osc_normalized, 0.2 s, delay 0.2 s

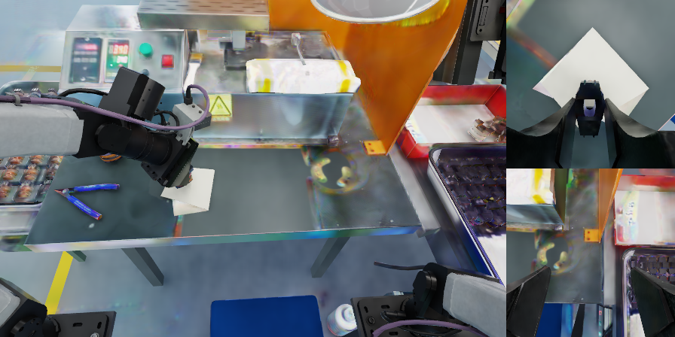R 275 -352 309, 84 1 -55, 2 -100 2, 87. L 287 109 53, 36 -48 -80, -78 -63 3, 29. Camera -78 -4 551, 60 -6 -80, -6 -100 3

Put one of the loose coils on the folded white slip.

[0.000, 0.000, 0.000, 0.000, 0.000, 0.000, -1.00, -0.004, -0.005, -0.033, 0.000, 0.000, 0.000, 0.73]
